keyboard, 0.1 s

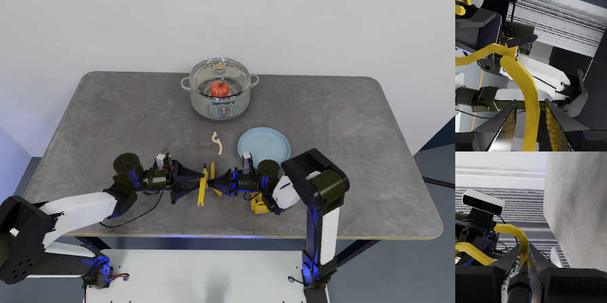R -42 743 398, -100 4 1, 4 100 0, 5. L -63 644 355, 100 2 4, 1 -96 30, 24. Camera 852, 1 82 57, 100 -2 0

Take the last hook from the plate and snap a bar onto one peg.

R> x5 L> a10 f1 w1 i2 j1
